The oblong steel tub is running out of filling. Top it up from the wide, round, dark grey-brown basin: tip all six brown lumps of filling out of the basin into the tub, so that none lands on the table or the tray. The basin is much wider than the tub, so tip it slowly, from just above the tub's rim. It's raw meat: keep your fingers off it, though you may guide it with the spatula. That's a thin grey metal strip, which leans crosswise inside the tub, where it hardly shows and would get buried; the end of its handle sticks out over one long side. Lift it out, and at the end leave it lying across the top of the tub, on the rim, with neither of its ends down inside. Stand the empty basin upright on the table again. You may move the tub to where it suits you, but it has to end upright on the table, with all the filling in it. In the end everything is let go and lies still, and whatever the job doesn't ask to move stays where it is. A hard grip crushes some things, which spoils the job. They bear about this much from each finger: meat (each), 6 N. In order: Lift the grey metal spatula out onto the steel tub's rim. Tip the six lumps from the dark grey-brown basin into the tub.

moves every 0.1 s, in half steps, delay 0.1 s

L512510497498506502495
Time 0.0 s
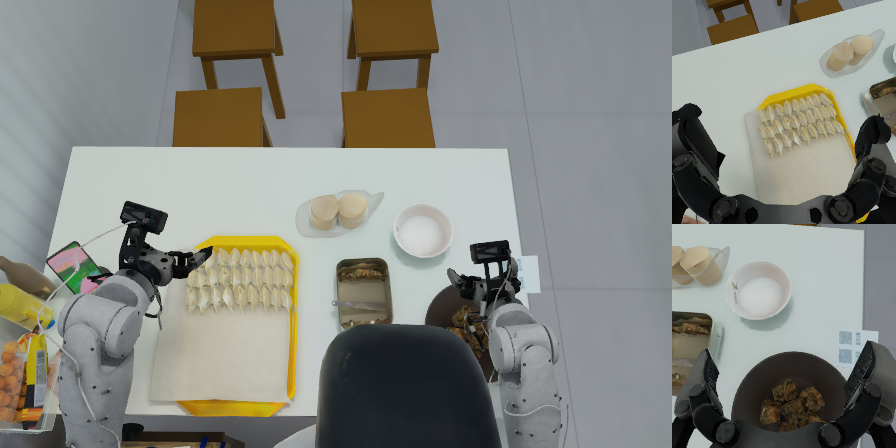C565 R571781359488556582599501514121e587778237 L425744359523554581596499473120e400756246

L525522497495514506500
L543538493493524509489e471470491
L553546492491528511491e462462494
L535538492491520509494
L537538492493520509491
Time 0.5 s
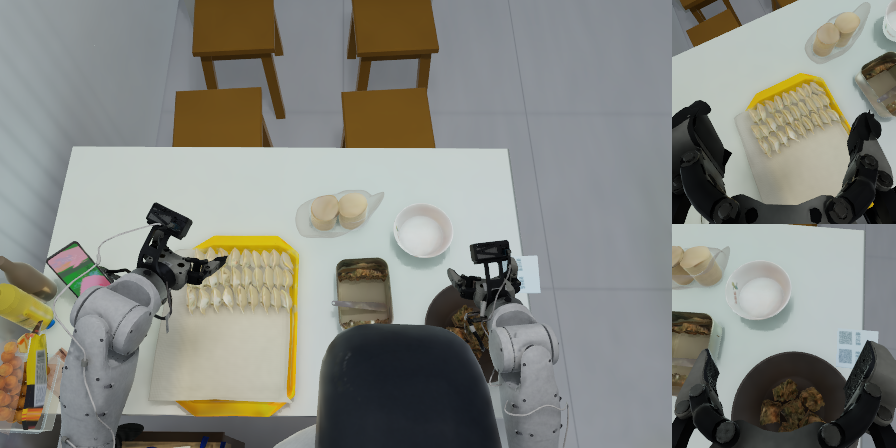C565 R571781359488556582599501514121e587778237 L433751357532560573591503458109e395752245

L549542493493528511491
L539534494493522507494e479474510
L537530494493520507490e476470514
L545542491491526511491
L539534494493520507494
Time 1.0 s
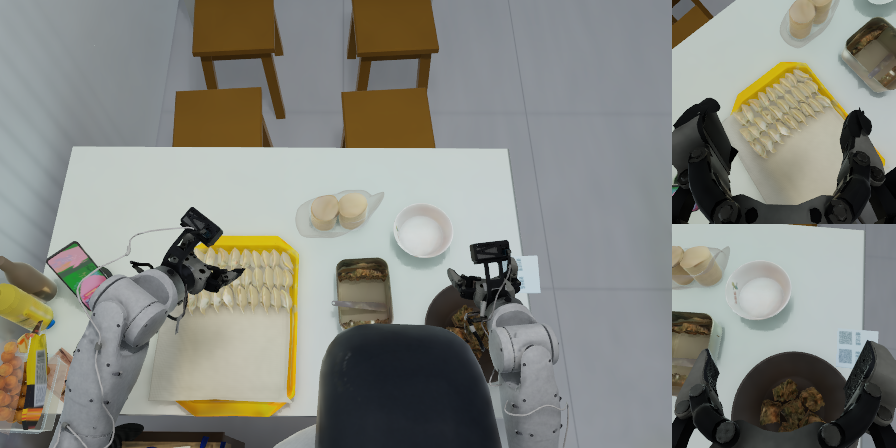C565 R571781359488556582599501514121e587778237 L444760355541567562580507440095e392747248

L537532494493520507491
L547540491493526511492
L537532494493520509494e495486528
L539532494493520507490e497486532
L547540493493526511491
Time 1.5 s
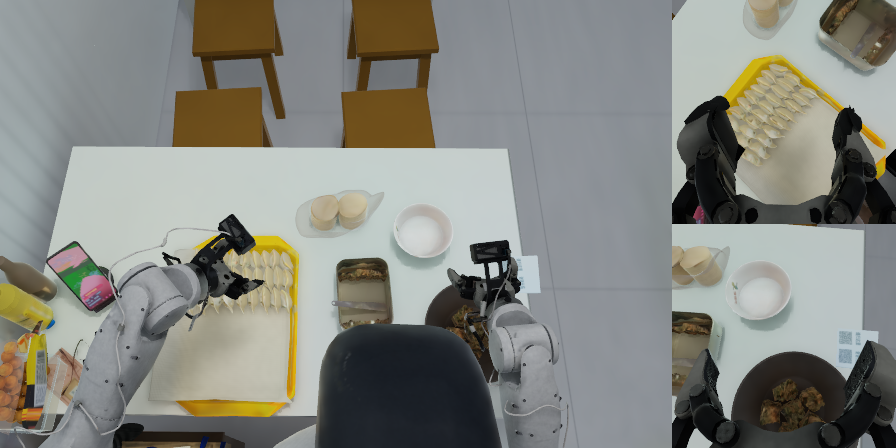C565 R571781359488556582599501514121e587778237 L454769353546574549566508425083e392746255

L539532494493522507494
L541530496493522507491
L547540493493526511491
L541532492493520507494e506490535
L541530494493520505490e506486537
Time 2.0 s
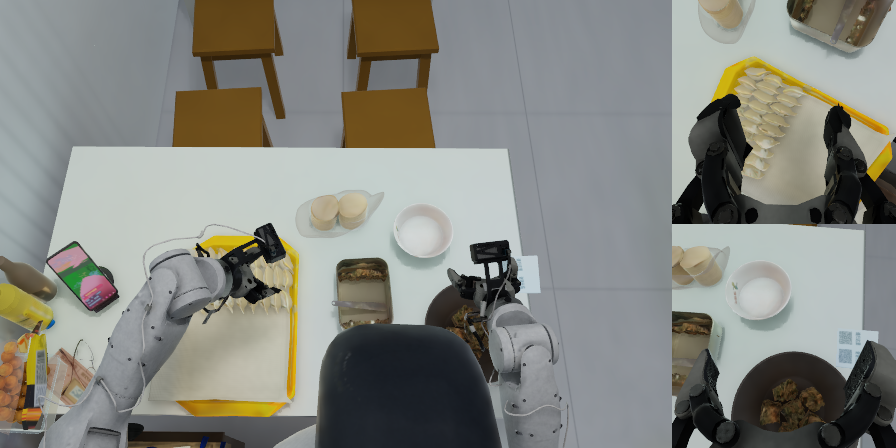C565 R571781359488556582599501514121e587778237 L464778351549580534548508413068e396747264

L543540495493526511491
L539532494493520507494
L541530494493520507491
L547540493493526511491e523488551
L543532493493522507494e511480543
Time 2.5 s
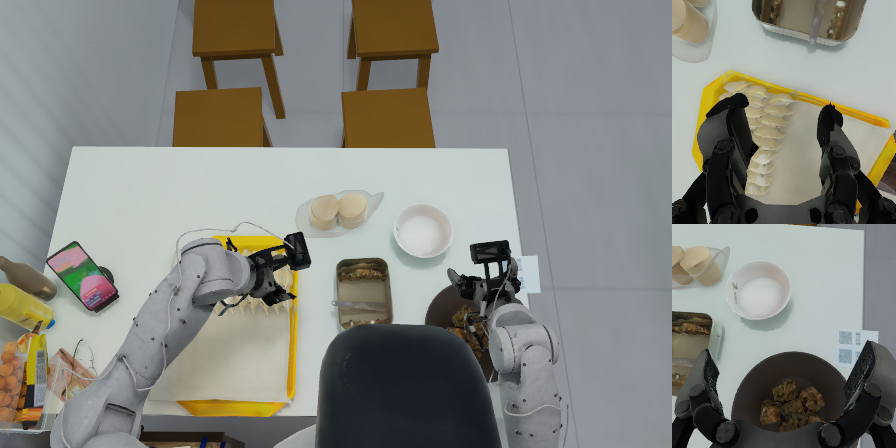C565 R571781359488556582599501514121e587778237 L474787349548586520530505405054e400747273

L535534496495520508491
L545544495493522509492
L539534492493516505495
L530532497498512504492e513484530
L526540501498510504493e511482529
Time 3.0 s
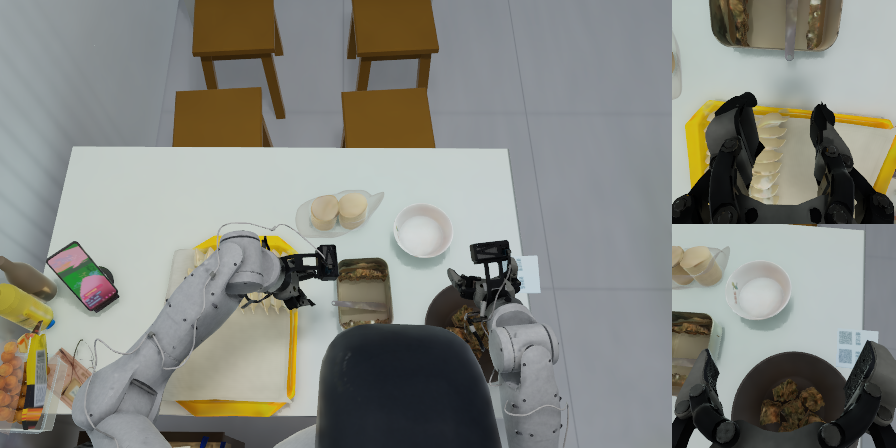C565 R571781359488556582599501514121e587778237 L484796347545589507513502401043e407746282

L524542499497510506495
L516524498498506504500
L514518498498502500494
L512522501500502500494e505492511
L514524498e505492511
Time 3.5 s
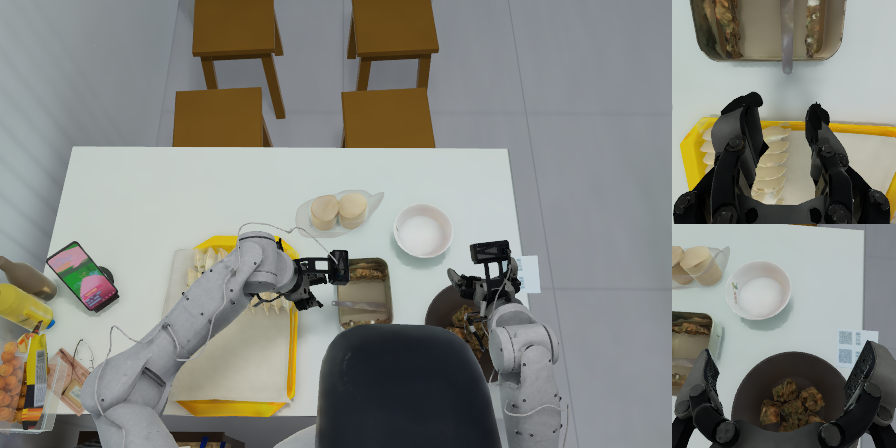C565 R571781359488556582599501514121e587778237 L488803347543590504508500400034e410745286

L508518499
L508514501
L510512499
L508514497
L508514497e503492508
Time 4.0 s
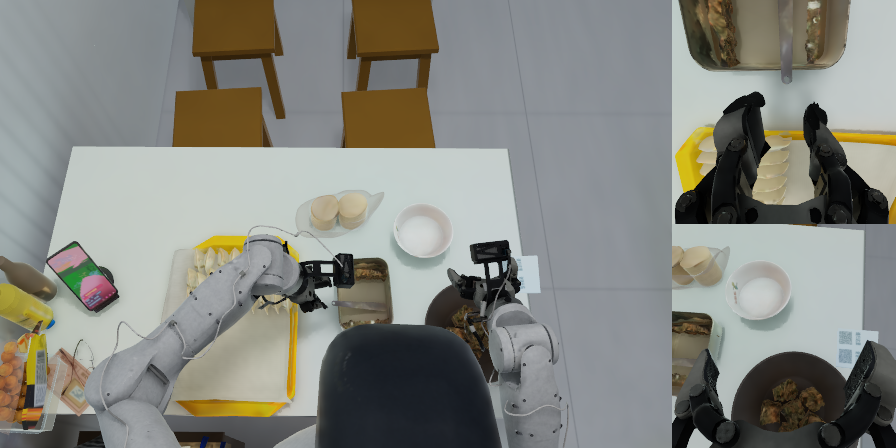C565 R571781359488556582599501514121e587778237 L490807347543590504507501400032e411744287

L508514497e503490510
L502510500
L498504502
hold
hold
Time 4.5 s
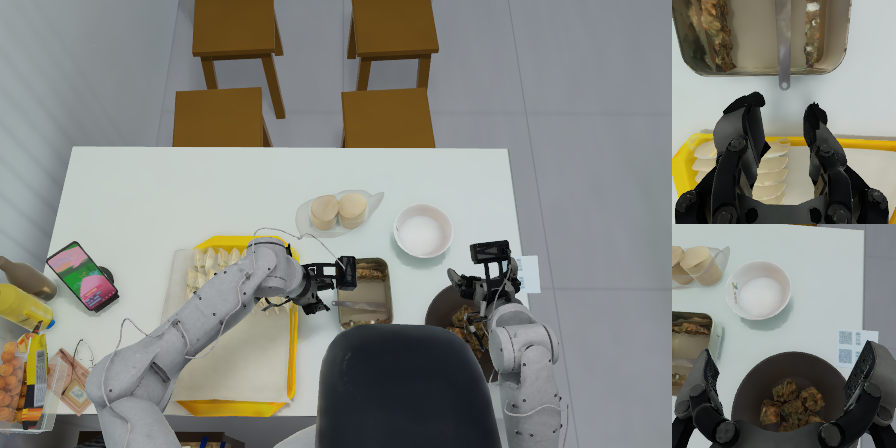C565 R571781359488556582599501514121e587778237 L492809347543590503507500400032e411744288

hold
L506512501
L512524499
L517532496
L517530494
L511520495
L508516497498500500494e505496509
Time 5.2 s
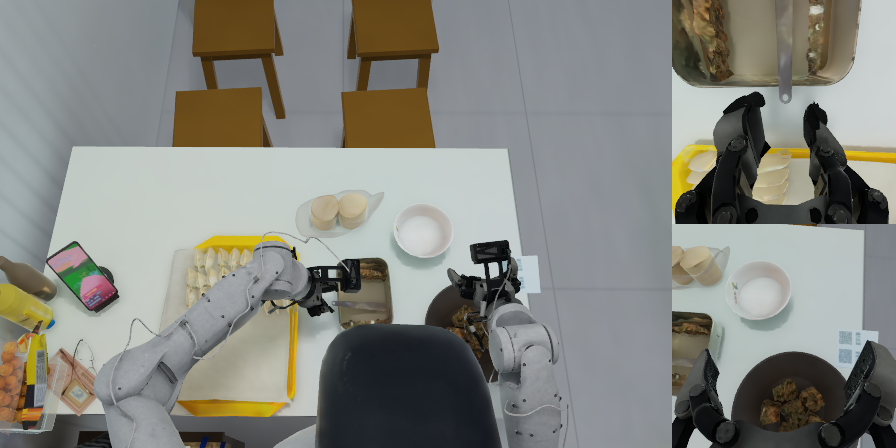C565 R571781359488556582599501514121e587778237 L494815347543590504507501400032e414746288

L508516499498498500494e505494509
L508514499
L508512499
L506508499
L506510497
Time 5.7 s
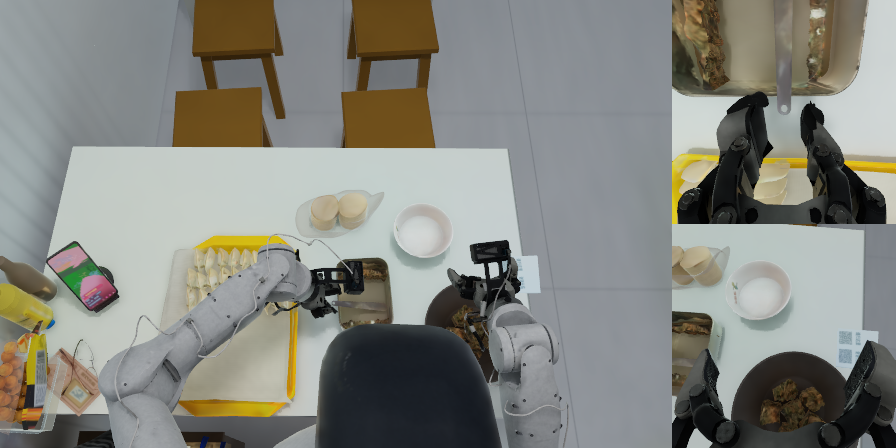C565 R571781359488556582599501514121e587778237 L496818347543590504508500400027e415745289

L506512497
L506512497
L504508498500500500473e501494506
L502502498500500500473e499492506
L498500500500500502485
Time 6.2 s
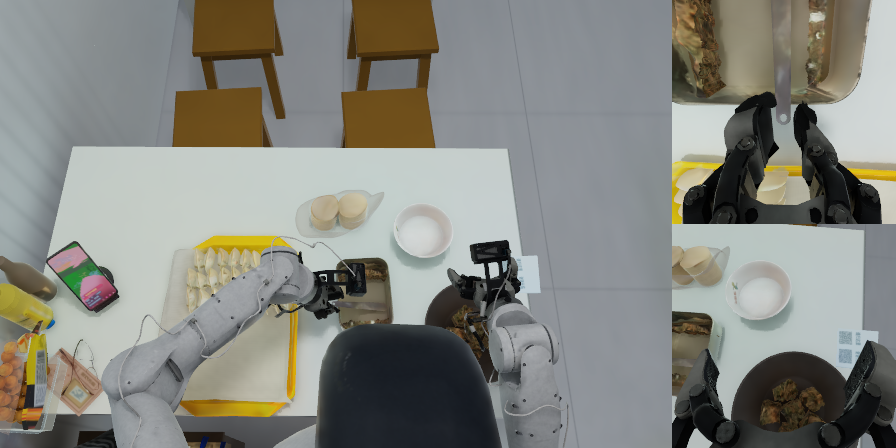C565 R571781359488556582599501514121e587778237 L497820347543590503508500400013e416746290

L498500500500500502488
L500500500500500500488
L500500500500500500488
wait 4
R505504489497504506494 L496490500500500498490
R513510475493508513494 L492482499501500494490
R523518456488514521488 L486466500501500488490
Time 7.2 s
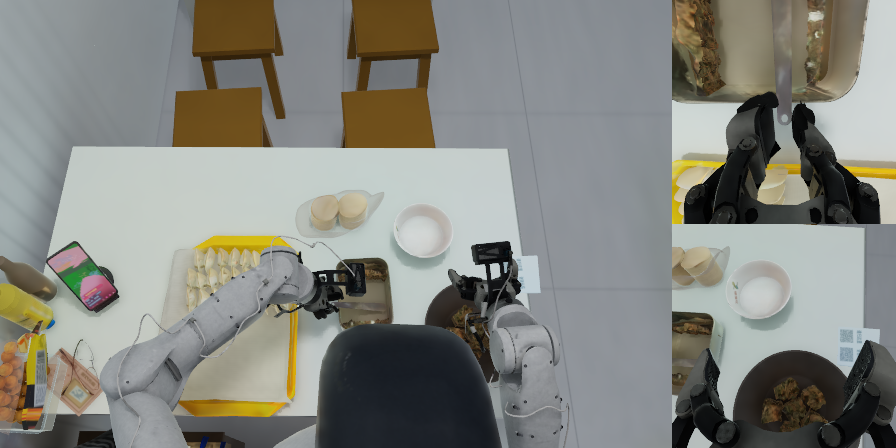C565 R571781358488557581599504512118e586778236 L496819347543590503508500400012e415745290

R528522445485518527491 L482454500502500486490
R531524437483518530485 L472452501502500484490
R533524437483518530489 L468452503502500484490
R535524439483520528485 L455454503502498484490
R533524439481520528490e497490455 L449452505502500484490
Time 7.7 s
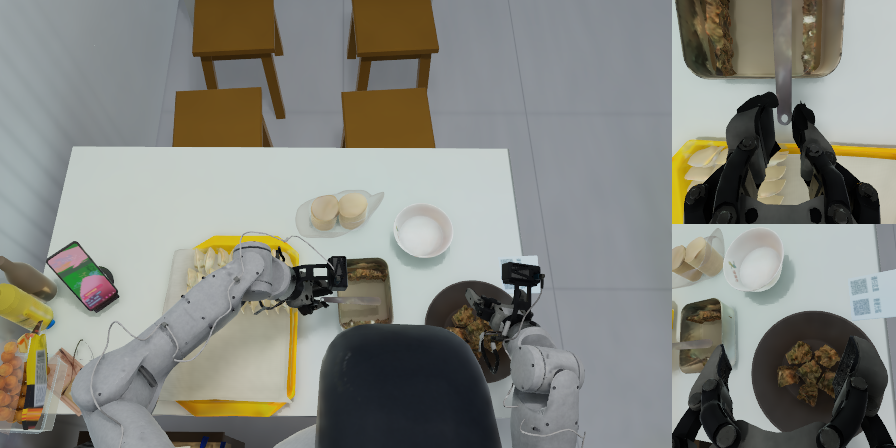C565 R578786344484564575596529496098e582778226 L490808346555584504508500400012e406741285

R533524439483520530485e505486454 L441456506502500484490e452462477
R537524438483518528490 L441456508502500484490e454458477
R524518460488512515494 L459474504501500494490
R522516462490512515490 L461474504501498492490
R524518448485516525490e516480460 L454464501502500486490
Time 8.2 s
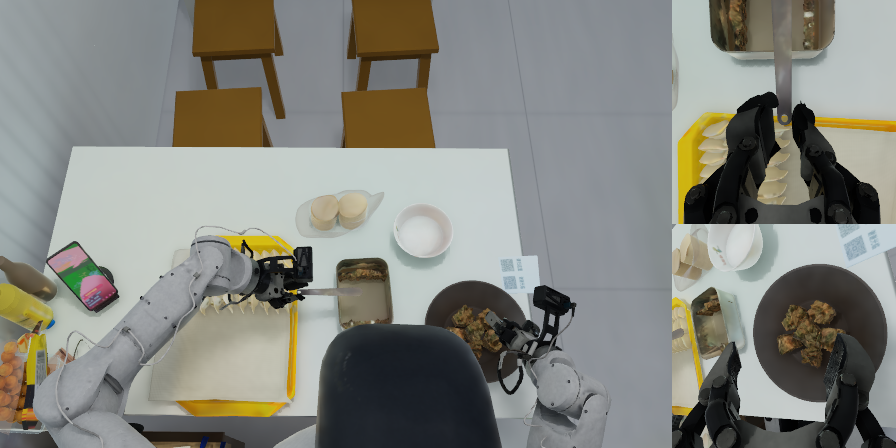C565 R584791331479570569585548478081e580775217 L479798347564576504507500400012e396733280

R522516462488512517494e532478461 L457474505501498492490
R526516461489510513490 L459474506501498492490e479472488
R526520448485516525491 L453462503502502486490e473456489
R522518462488514517494e516480466 L455476507501500494490
R522518462488512517490e526474463 L481494504
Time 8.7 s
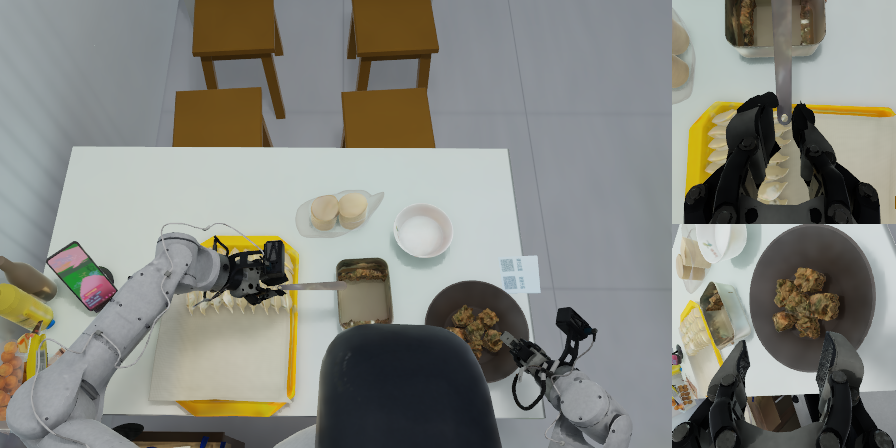C565 R589795320473572564571560463065e582772209 L468790348572569505507500400012e390727276

R526522446485514523490
R535530437483518528485
R531530441483518528490e510472461 Le495480506
R527540453483518522485e520470462 Le495476506
R522548460486512515489 L496498502
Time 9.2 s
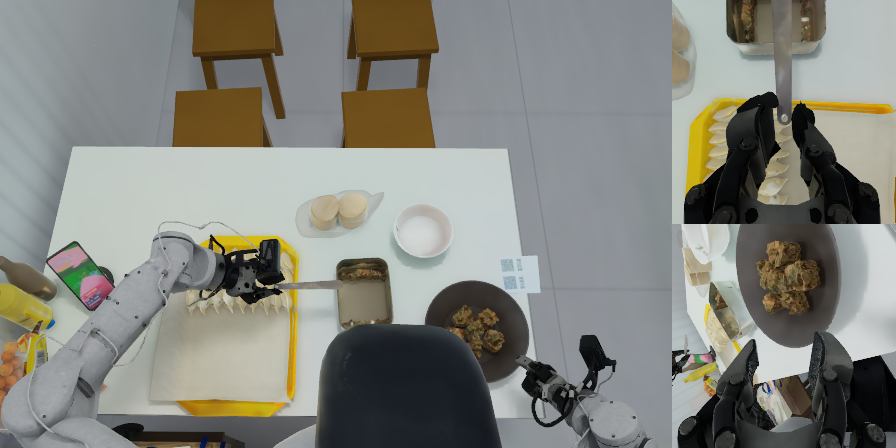C565 R594801308465572559551568447047e584767202 L467790348572569504507499400012e390725277

R511536475491508511493
R505530489495504508490e515486488
R500528496498502504491e522484486
R501532494496500502494 Le497478506
R496524496 Le497476508
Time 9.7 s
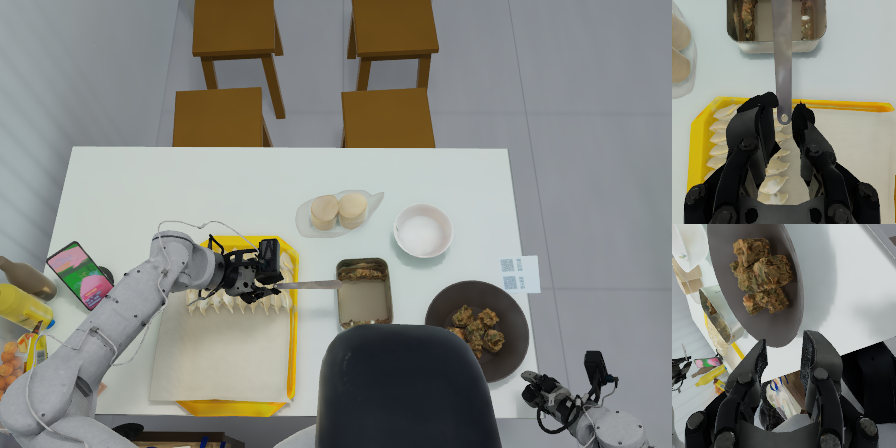C565 R597809304463573557543568441031e587763198 L467790348572569505507499400012e389723277

R498518500
R498514502500502502500
R500514500e511492495
R500514500e515490494
R498516496 Le497480506
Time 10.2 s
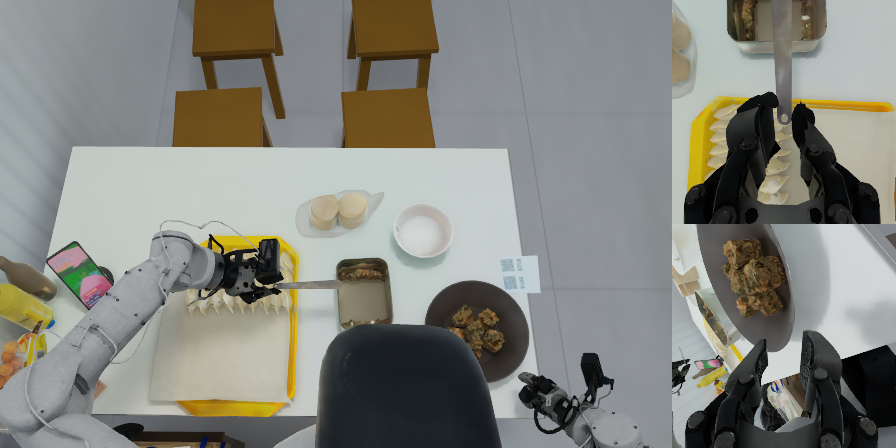C565 R596813304463573557541568440030e588763198 L467790348572570505507499400012e389721278

R498512498 Le499478506
R498506500
hold
hold
hold
hold
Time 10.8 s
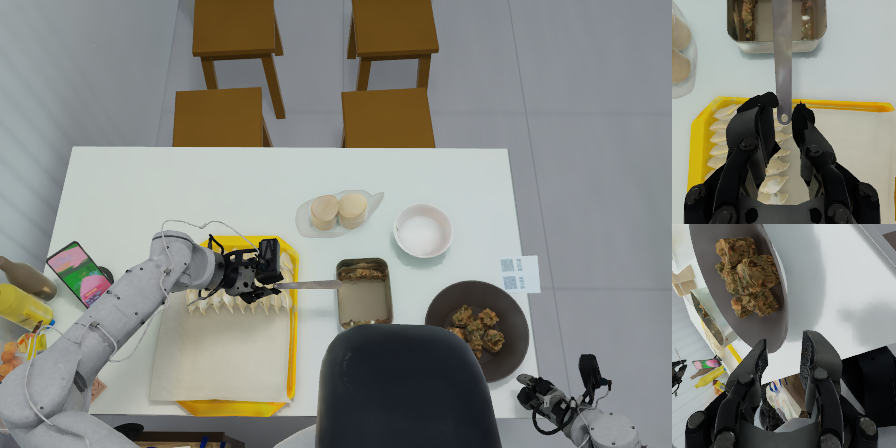C565 R596815304462573557542568440030e588762197 L467790348572570505507499400012e389719279

hold
hold
hold
R493516511
R485532523
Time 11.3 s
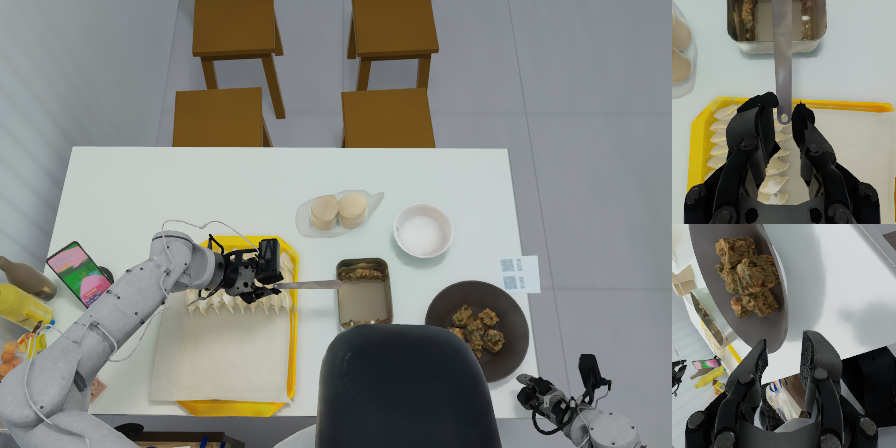C565 R596815304463573557542568440030e588762198 L467790348572570505507499400012e389718279

R479538528
R479536530
R481532526
R485526523
R490520517
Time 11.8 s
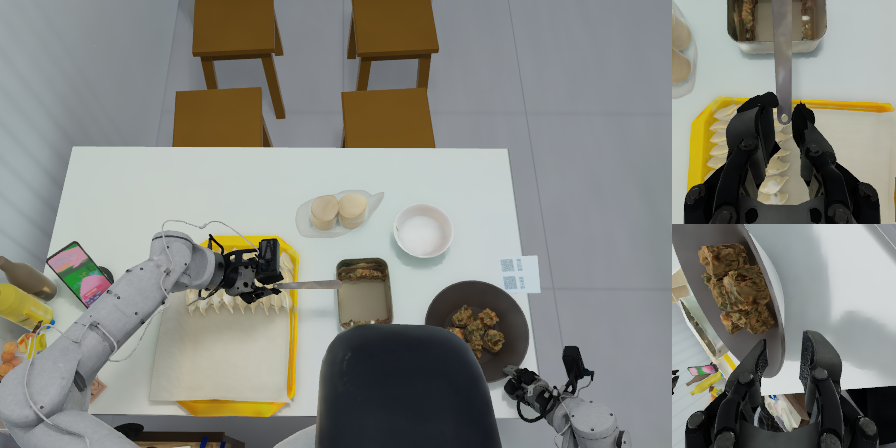C565 R592824310463573557542568440030e588766202 L467790348572570505507499400012e389718279

R491514513
R495506508500500502469
R498502504500500502469
R500500500500500502482
hold
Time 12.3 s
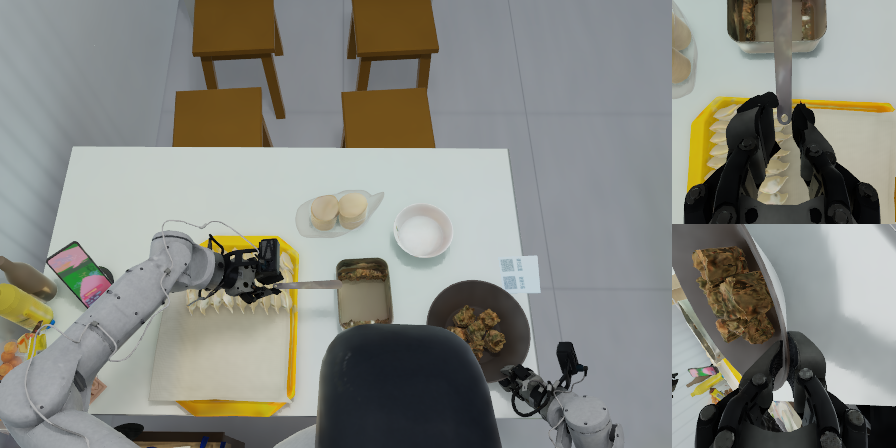C565 R590826313462573557541568440002e588768205 L467790348572570505507499400012e389718279

hold
hold
R500492498
R500482500
R499460508500496500498
R498444516504492500498
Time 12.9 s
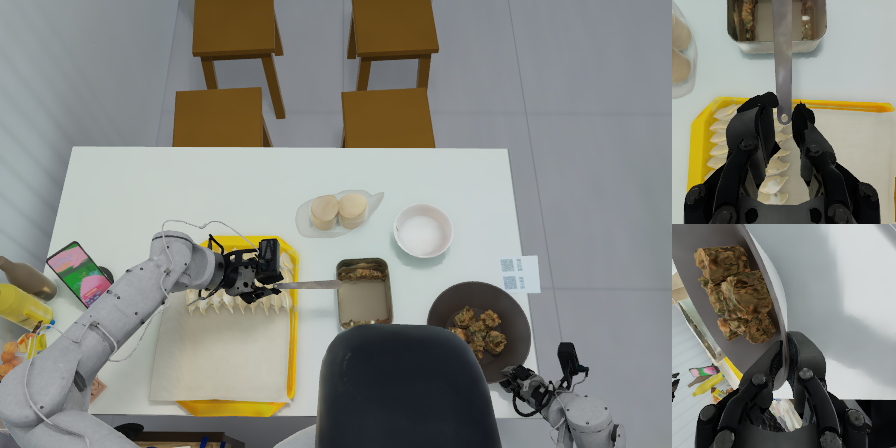C565 R591825312461574555541567438002e589767205 L467790348572570505507499400012e389718279

R499430526506488501498
R499428528506486501498
R501424532506484499498
R499426532506484501498
R499450524506490501498
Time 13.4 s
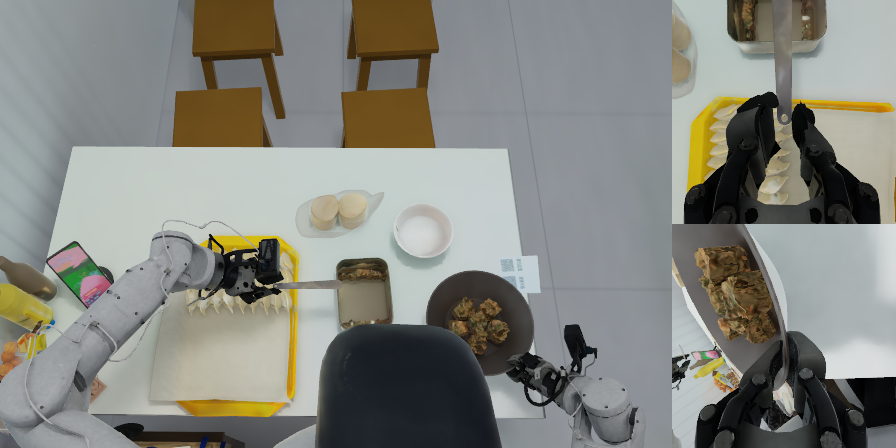C565 R590811316455573551547568444002e597767209 L467790348572570505507499400012e389718279

R499478512e515494506
R498492504e508494499
R498494502
R496492504
R496492504
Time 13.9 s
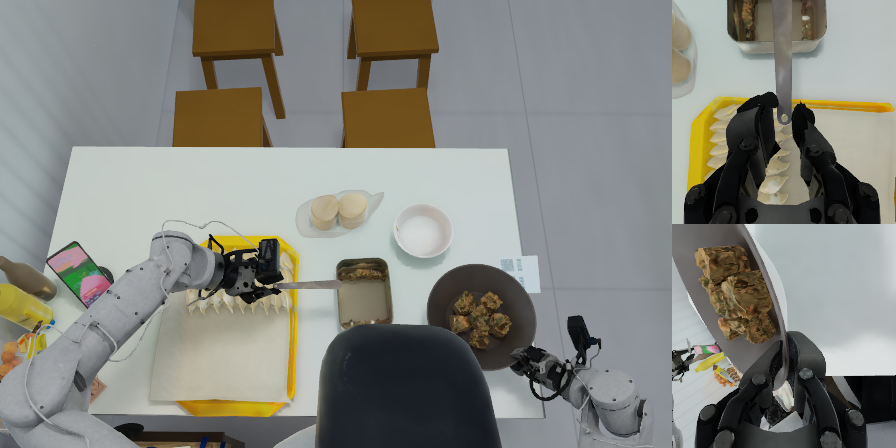C565 R591807318454572551548569446002e601766211 L467790348572570505507499400012e389718279

R496494504
R498496502
hold
hold
hold
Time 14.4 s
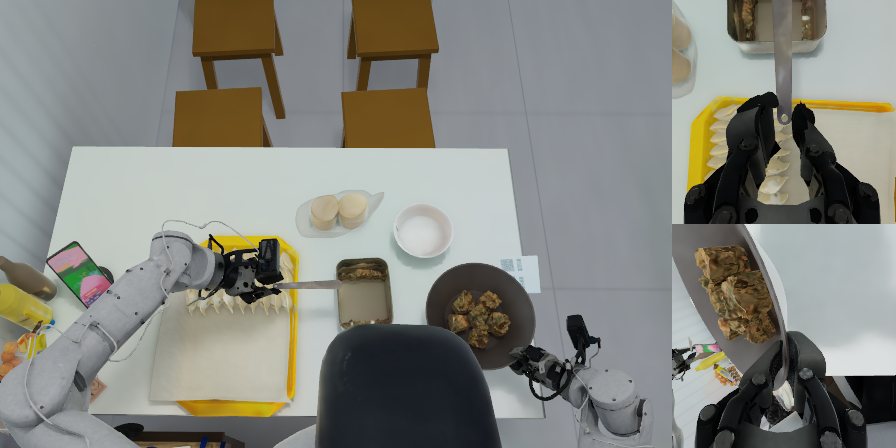C565 R590806318453572552548570447002e601766211 L467790348572570505507499400012e389718279

hold
R492496515503498494498
R485492531503494490498
R473484547505490487498
R467480559508488485498
R473482547507490489498
R473484547507490487498e526500543
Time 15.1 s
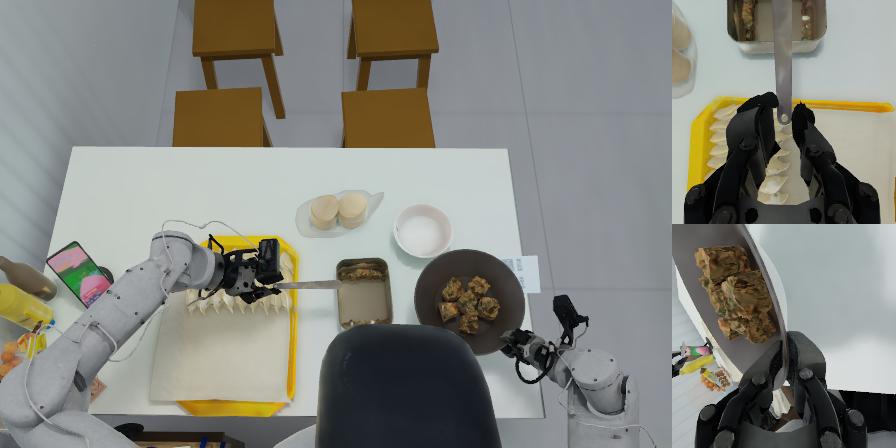C565 R585803327457574552558567453002e605767218 L467790348572570505507499400012e389718279

R470484555508490483498e528500553
R473484545507492487498
R473484547507492487498
R470484555508490483498
R475484546507490487498
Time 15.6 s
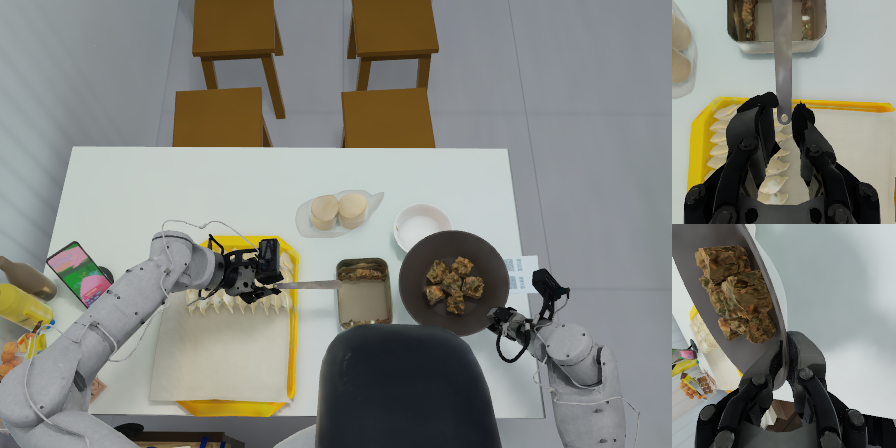C565 R578800339462576553569561461002e609767230 L467790348572570505507499400012e389718279

R473484543510490483498
R467486549513490477498
R472486535510492485498e492508537
R473488529511494487498e485510529
R470492531512494483498
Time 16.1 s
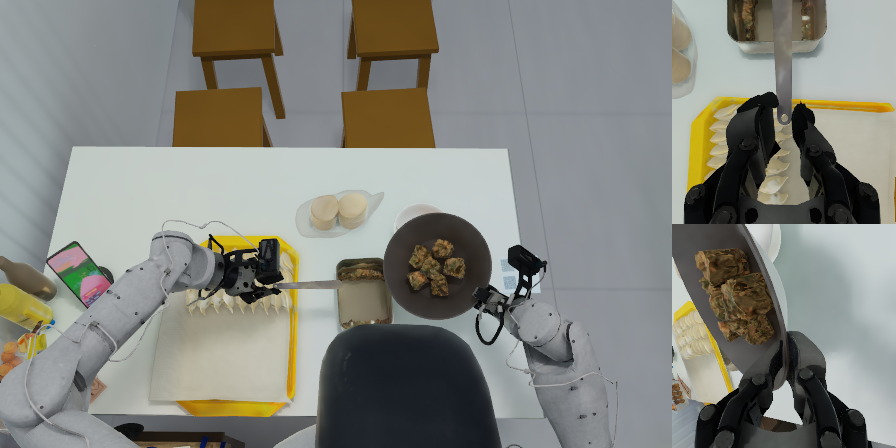C565 R571797349469577556580553472002e611768241 L467790348572570505507499400012e389718279

R467490529512492483498
R482490518509496491498
R486492515507498493498
R486494517507498489498e482510514
R484492516507496491498e480512514
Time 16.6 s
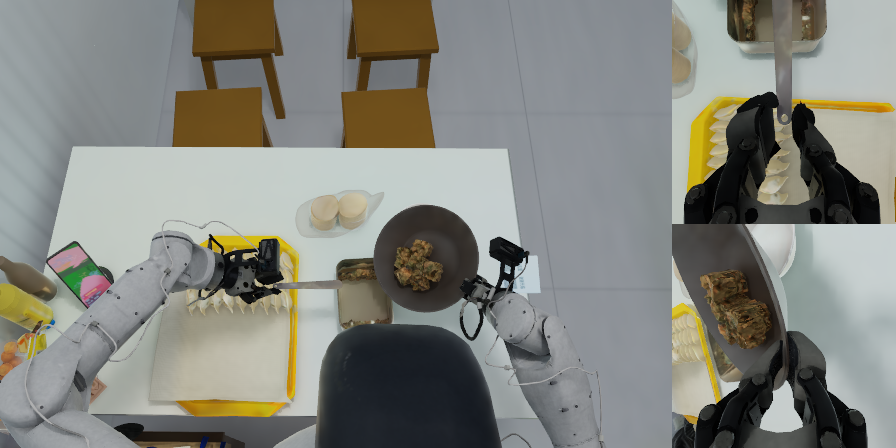C565 R566795354475575561587545479002e610768246 L467790348572570505507499400012e389718279

R484492514507496495498
R489494513507498495498
R491496513505498492498
R491496511505498492498
R493496511505500494498e481510506
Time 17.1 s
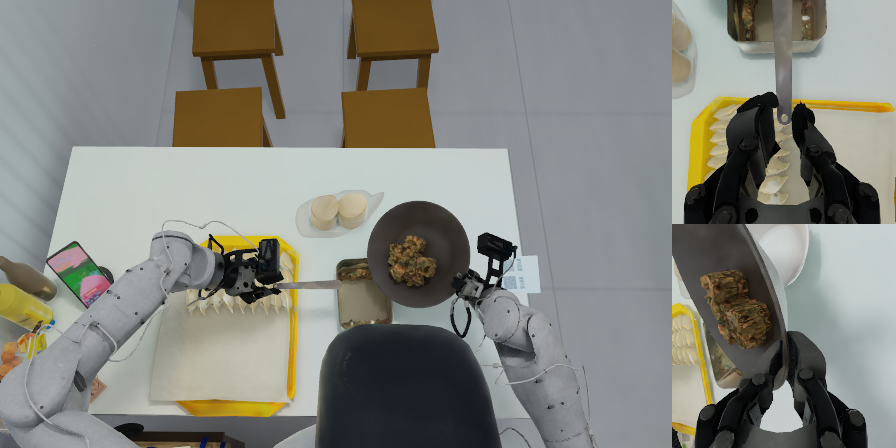C565 R562794357477574563590541484002e607770248 L467790348572570505507499400012e389718279

R497498508e482510502
R497498506
R504498504
R504498504
R502498502
R502498502
R502498502
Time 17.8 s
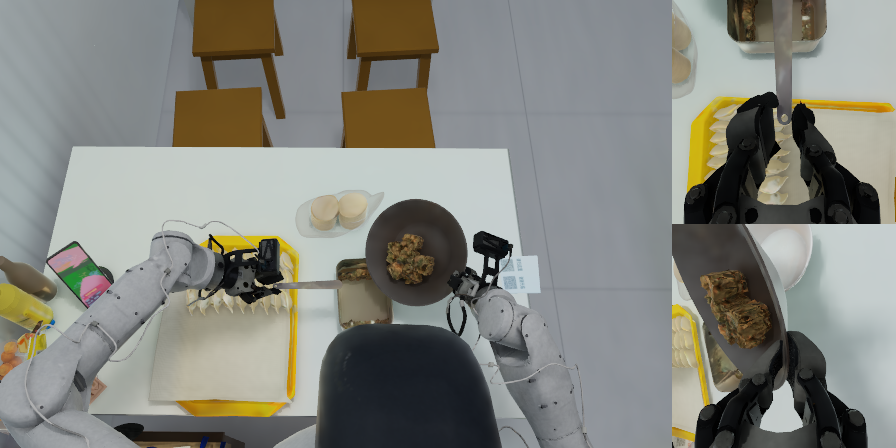C565 R561794358479574564590540485002e605771249 L467790348572570505507499400012e389718279

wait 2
R498496500505500494498
R494494497507500491498
R487496491509500487498
R483500486510500485498e486510482
R481500486510498485498e480512480
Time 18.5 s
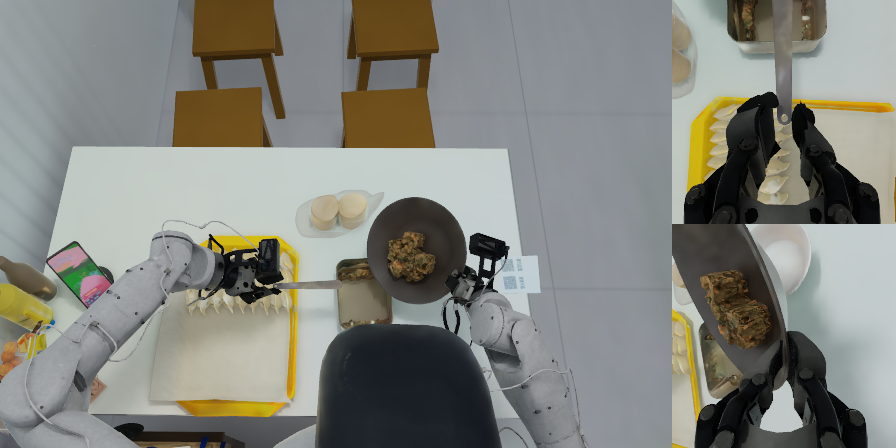C565 R561792358485571569593533486002e605771248 L467790348572570505507499400012e389718279

R477500485509498487498
R479498486509498489498
R481496486509498489498
R485496488509500489498e476512481
R485496488507500491498e468516478
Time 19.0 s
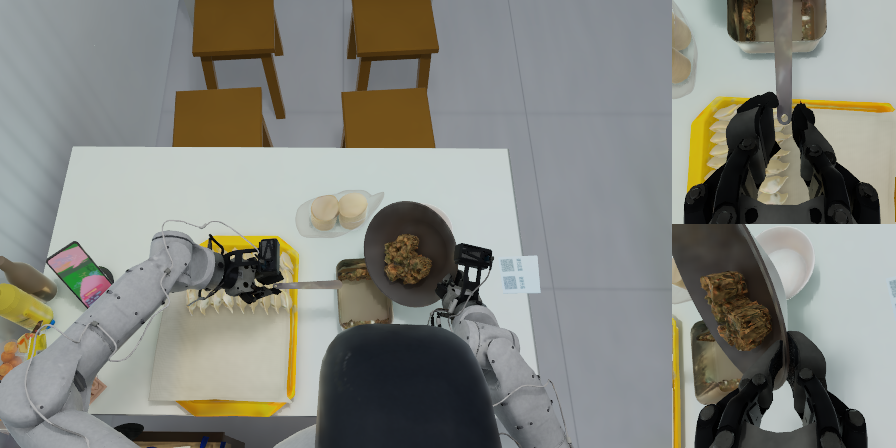C565 R558791355493565576597523489002e602773245 L467790348572570505507499400012e389718279

R483500488505498494498
R487498491505498492498
R489498491505500492498
R491496491505500494498e472512481
R493496493505500494498e464514478
